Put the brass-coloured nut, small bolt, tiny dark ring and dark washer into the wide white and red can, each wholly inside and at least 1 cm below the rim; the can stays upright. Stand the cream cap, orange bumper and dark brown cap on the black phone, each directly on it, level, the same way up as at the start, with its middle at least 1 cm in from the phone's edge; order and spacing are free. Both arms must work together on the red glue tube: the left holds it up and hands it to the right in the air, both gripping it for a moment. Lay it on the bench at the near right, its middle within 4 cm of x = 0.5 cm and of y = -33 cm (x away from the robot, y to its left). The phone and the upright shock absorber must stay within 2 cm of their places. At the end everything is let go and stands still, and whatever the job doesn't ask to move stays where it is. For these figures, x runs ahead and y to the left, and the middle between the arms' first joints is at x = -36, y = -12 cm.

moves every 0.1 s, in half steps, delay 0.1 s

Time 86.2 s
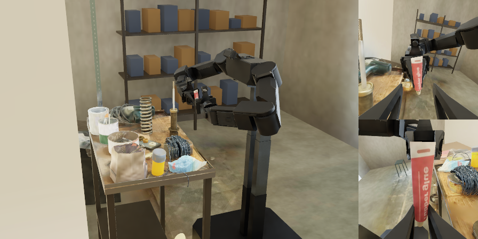C521 R521654715535526410407518469018e504634834 L524639695475489596596484523042e583622593

R428534549545498524490 L498510451498494499500
R421546551548500525490 L494508468
R421550551551500524490 L495510477
R421552557549500524490 L496508486
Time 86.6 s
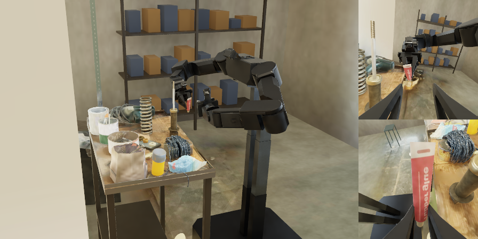C521 R509664726530561426405513472018e504625836 L525640688473490596596484525042e589619591

R420550559545500522490 L495508490
R421550561547502523490 L494508492
R421544561547502523490 L494508492
R424536558548500525490 L494508492
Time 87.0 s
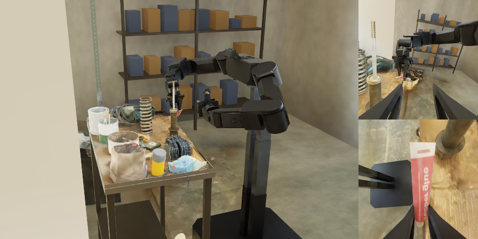C521 R495677740519587455404509475018e502621835 L526640687473490596596484525042e589619591

R427536551548498525490 L494508492
R440532538541498521490 L496506492
R446534534538500520490 L498504495
R460534524527500514490
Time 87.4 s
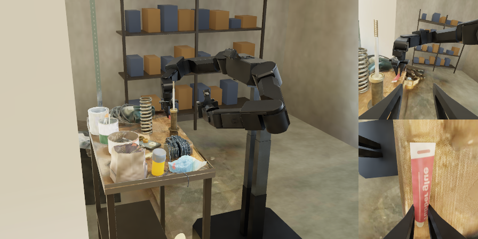C521 R484687752505599489403502476018e498619830 L525641686472490596595484526042e589619591

R471534511516500508490e480490472
R480526502507500505490e484486479
R485514499
R486506497
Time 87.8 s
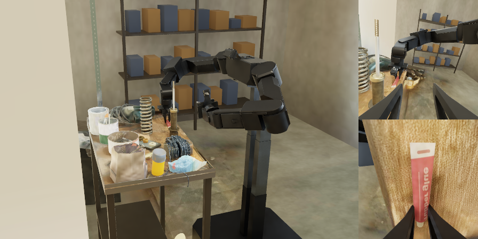C521 R481695755501600500403501475018e495619826 L525641686472490596595484526042e589619591

R485506495
R487504495
R489502496
R490502499
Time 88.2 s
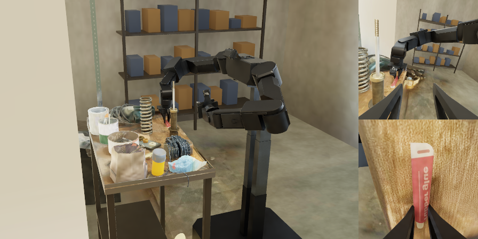C521 R480695755500600499403500475018e494619826 L525641686472490596595484526042e589619591

R490502499
R490502499
R490502499
R491502497
R490502499
R490502499501502503520
R490502499501502503520
R494500498500500500514
R499496497
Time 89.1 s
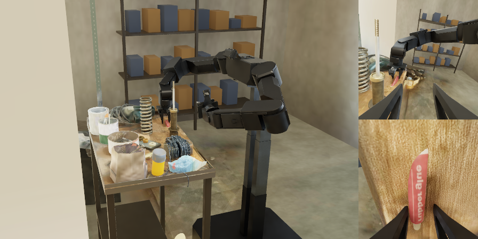C521 R479696755499600500403499476035e494619826 L525641686472490596595484526042e589619591

R499484497
R499474497e496472499
R497450497e497456503
R491424497
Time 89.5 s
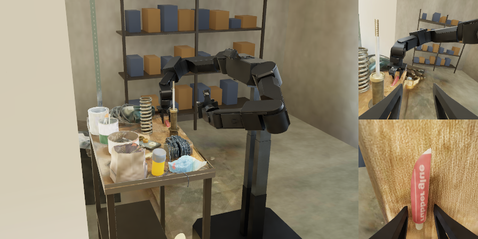C521 R479696755501600500403501476036e494618825 L525641686472490596595484526042e589619591

R495414496498498506500
R496412501
R494422498496500505500e509442512
R494436498495500507500e506442506
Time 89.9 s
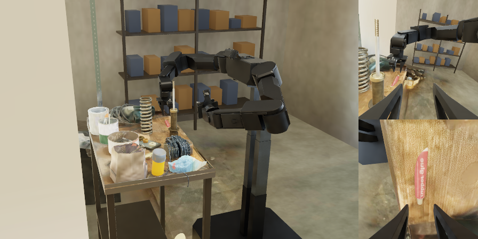C521 R479681754501600501403502476036e494610826 L525641686472490596595484526042e589619591

R498458506
R504476506
R503486503
R499486502e503480503
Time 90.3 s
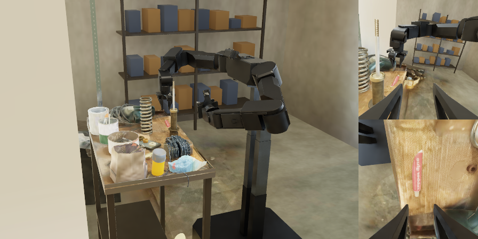C521 R479675754499600500403499476036e494604826 L525641686472490596595484526042e589619591

R501488503e503480503
R499486504
R502490501
R502490501
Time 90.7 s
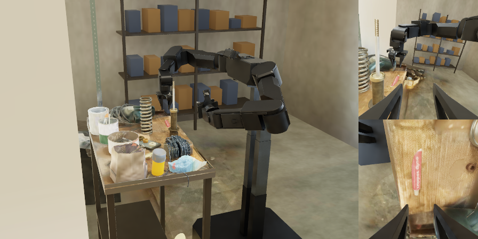C521 R478674754499600501403499476036e494602826 L525641686472490596595484526042e589619591

R500490500
R499492502
hold
hold
